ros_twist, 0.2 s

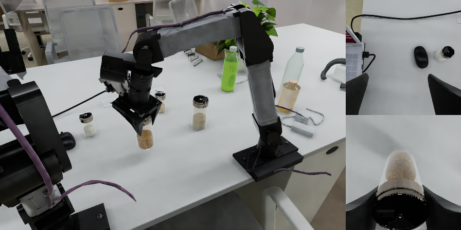R 175 38 125, 28 12 -95, 52 -85 5, 56. L 273 356 312, 83 1 -56, 2 -100 0, 87. Camera -368 195 560, 74 -35 -58, -43 -90 -1

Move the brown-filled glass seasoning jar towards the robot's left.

right_twist: {linear: {x: -0.007, y: 0.033, z: 0.000}, angular: {x: 0.02, y: 0.04, z: 0.71}}
right_gripper: {position: 0.015}
left_twist: {linear: {x: 0.000, y: 0.000, z: 0.000}, angular: {x: 0.00, y: 0.00, z: 0.00}}
left_gripper: {position: 0.087}
